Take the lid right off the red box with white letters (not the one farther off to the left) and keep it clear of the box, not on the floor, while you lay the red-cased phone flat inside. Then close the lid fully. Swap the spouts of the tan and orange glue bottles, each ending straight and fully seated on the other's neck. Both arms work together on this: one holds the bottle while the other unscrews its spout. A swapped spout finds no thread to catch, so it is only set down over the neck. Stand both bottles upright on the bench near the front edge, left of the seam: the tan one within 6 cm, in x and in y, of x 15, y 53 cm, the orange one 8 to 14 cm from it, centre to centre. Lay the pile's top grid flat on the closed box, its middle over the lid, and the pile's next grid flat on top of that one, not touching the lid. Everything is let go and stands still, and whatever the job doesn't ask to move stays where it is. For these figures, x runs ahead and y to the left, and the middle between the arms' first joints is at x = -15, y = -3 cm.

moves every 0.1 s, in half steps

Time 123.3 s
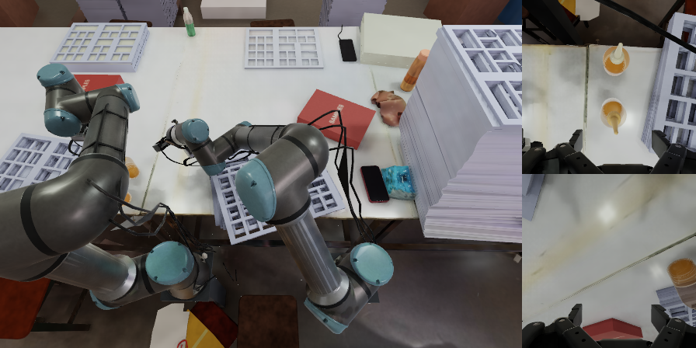C559 R403716422442568544435492425087 L361700397500600500400500501087

R724492643482552501500
R814492666477572503500
R750494623481558503500
R690496589486544503500
R765498597482560505500
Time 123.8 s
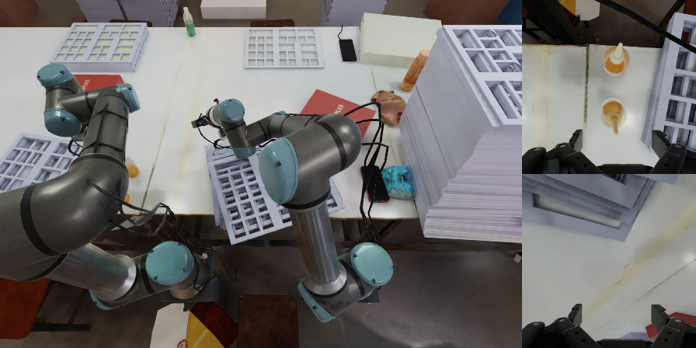C559 R438715442455572552416485447087 L361700397500600500400500501087

R711500572486548503500
R818500581480572506500
R756502558484558506500
R838504550479578508500
R761504530484560506500
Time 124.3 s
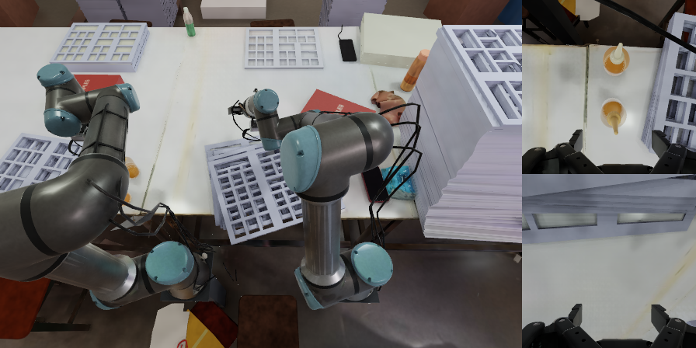C559 R481714454471576558404479479087 L361700397500600500400500501087

R824508512481576509500
R746508500486560507500
R790512479483572510500
R719510477488556508500
R747514459485564509500
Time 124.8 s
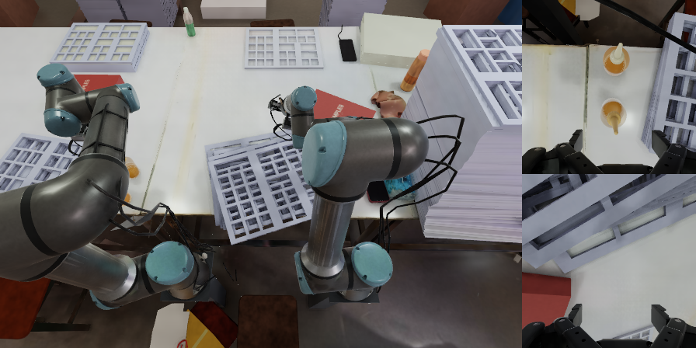C559 R522715454487580558404475514087 L361700397500600500400500501087

R749516442486566512500
R696514450490552509500
R679514444490550509500
R634512453493538506500
R591508465494528504500
